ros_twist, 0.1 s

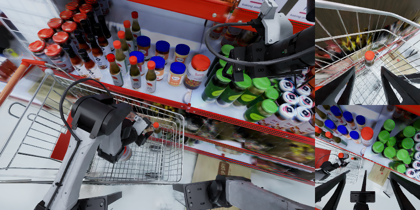R 277 -269 311, 45 2 -89, 2 -100 -1, 98. L 300 -27 -132, 44 -70 -56, -81 -58 8, 57. Camera 61 -9 583, 45 -11 -88, -12 -99 6

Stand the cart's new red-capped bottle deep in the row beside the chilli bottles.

right_twist: {linear: {x: 0.000, y: 0.000, z: 0.000}, angular: {x: 0.00, y: 0.00, z: 0.00}}
right_gripper: {position: 0.098}
left_twist: {linear: {x: -0.003, y: 0.003, z: -0.007}, angular: {x: 0.00, y: 0.00, z: 0.00}}
left_gripper: {position: 0.058}
